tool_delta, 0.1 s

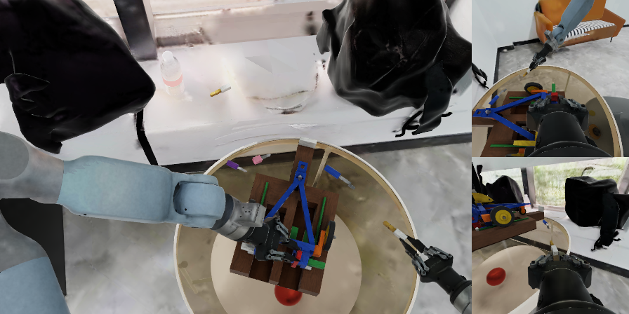R 422 1165 285, -45 44 77, 86 -2 51, 16. L 136 1036 218, 69 70 -19, -27 0 -96, 19. Camera 1232, 0 92 40, 100 0 0

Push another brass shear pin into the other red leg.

R501501500500500500517 L500500500500500500496
